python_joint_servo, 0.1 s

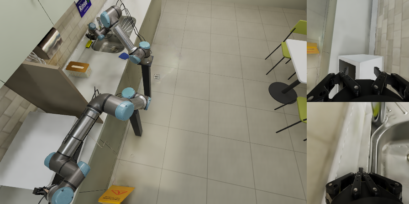R joints 68 -49 98 -172 -92 -118, 756 -485 25, 48 -25 -84, -87 -15 -46, 0. L joints 167 -53 57 -112 -131 154, 222 1077 318, 69 7 -72, 71 9 69, 88. Camera -353 928 1293, 10 -47 -87, -98 -21 0
right.servo_j([1.181, -0.851, 1.702, -3.000, -1.612, -2.060])
right.gripper.move(0.000)
left.servo_j([2.914, -0.922, 0.998, -1.947, -2.286, 2.681])
left.gripper.move(0.088)

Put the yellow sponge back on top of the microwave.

right.servo_j([1.184, -0.857, 1.705, -2.991, -1.603, -2.052])
